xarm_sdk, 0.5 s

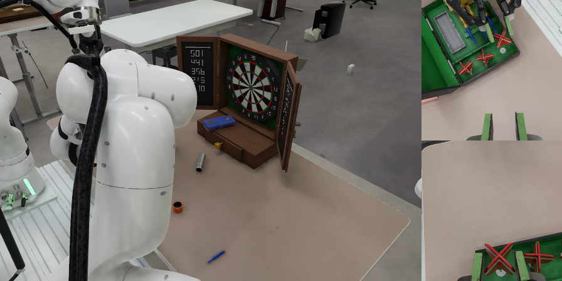R 270 287 85, 17 77 -61, 98 -22 0, 28. L 343 419 225, -25 -43 -87, -87 50 0, 25. Camera -81 -697 720, 54 61 -58, 75 -66 0
right.set_servo_cartesian([270.4, 287.0, 84.6, -179.7, -52.1, 76.9])
right.set_gripper_position(290)
left.set_servo_cartesian([343.4, 419.2, 225.0, 179.8, -29.8, -120.0])
left.set_gripper_position(256)

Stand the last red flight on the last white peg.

right.set_servo_cartesian([271.3, 288.8, 67.8, -180.0, -52.6, 76.8])
right.set_gripper_position(5)
left.set_servo_cartesian([343.3, 419.2, 224.9, 179.8, -29.8, -120.0])
left.set_gripper_position(251)
